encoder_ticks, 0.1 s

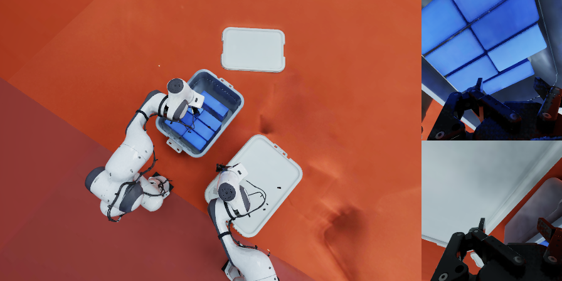R joints 33 1 21 -114 -17 129 33, 404 98 341, 33 9 -94, -45 89 -7, 88. L joints -3 -8 13 -121 -4 123 39, 546 473 341, 17 -5 -98, 47 88 4, 88. Camera 310 164 1394, 13 10 -99, 63 -77 0
2421,2061,2289,755,1853,3520,2429,88,2018,1956,2199,668,2003,3442,2487,88

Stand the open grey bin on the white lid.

2446,2124,2302,830,1785,3488,2548,88,2034,1984,2217,695,1991,3450,2464,87
